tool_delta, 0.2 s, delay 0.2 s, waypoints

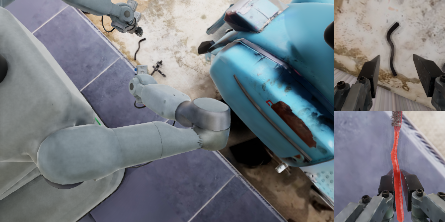R -109 1194 333, -8 98 20, 100 7 6, 11. L -158 1260 665, 8 97 21, 94 0 -35, 43. Camera 1415, 0 98 20, 100 0 0

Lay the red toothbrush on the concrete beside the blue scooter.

R518569506493502524489 L500501500500500500501
